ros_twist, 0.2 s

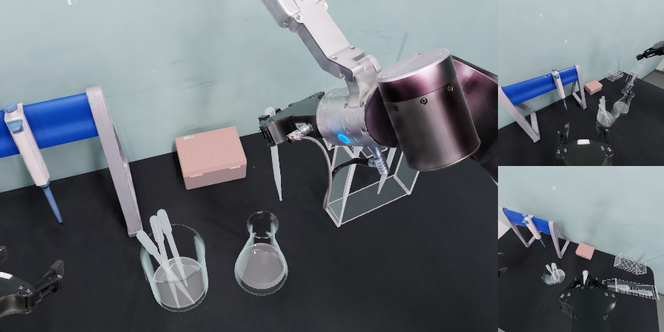R 593 -63 318, 68 31 -67, 42 -91 0, 9. L 514 256 224, 76 -40 -51, -46 -89 0, 68. Camera 166 62 799, 60 -13 -79, -22 -98 0

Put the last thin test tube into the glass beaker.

right_twist: {linear: {x: 0.003, y: 0.088, z: -0.012}, angular: {x: -0.07, y: 0.12, z: 0.09}}
right_gripper: {position: 0.007}
left_twist: {linear: {x: 0.000, y: 0.000, z: 0.000}, angular: {x: 0.00, y: 0.00, z: 0.00}}
left_gripper: {position: 0.069}
